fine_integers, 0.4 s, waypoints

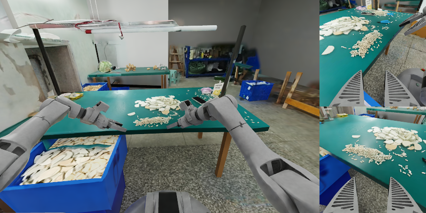R 455 -60 62, 64 42 -64, 55 -83 1, 91. L 436 270 62, 44 -61 -66, -81 -58 0, 61. Base. Camera -241 22 520, 90 1 -43, 0 -100 -3
45458,-5974,6176,-25349,-7715,-11823,9135,43562,26964,6207,22793,-11668,10325,6113,0,0,0

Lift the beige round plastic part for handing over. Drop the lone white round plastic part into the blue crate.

45465,-5986,6182,-25358,-7704,-11838,9194,43577,26956,6234,22790,-11667,10328,6246,1953,207,-5
